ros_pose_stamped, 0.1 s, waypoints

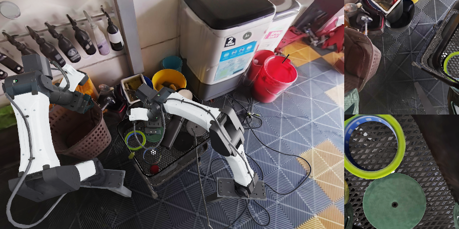R 238 119 90, -3 33 -94, 98 19 4, 97. L 231 352 272, 43 -13 -89, -32 -95 -2, 83. Camera -123 1 861, 48 1 -88, 7 -100 2
right_pose: {position: {x: 0.2380, y: 0.1186, z: 0.0904}, orientation: {x: -0.624, y: -0.763, z: -0.122, w: 0.118}}
right_gripper: {position: 0.0972}
left_pose: {position: {x: 0.2315, y: 0.3517, z: 0.2723}, orientation: {x: 0.959, y: -0.161, z: 0.230, w: 0.028}}
left_gripper: {position: 0.0829}

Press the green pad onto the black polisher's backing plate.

right_pose: {position: {x: 0.2291, y: 0.1147, z: 0.0826}, orientation: {x: -0.624, y: -0.763, z: -0.100, w: 0.133}}
right_gripper: {position: 0.0982}
left_pose: {position: {x: 0.2317, y: 0.3446, z: 0.2741}, orientation: {x: 0.958, y: -0.169, z: 0.229, w: 0.044}}
left_gripper: {position: 0.0835}
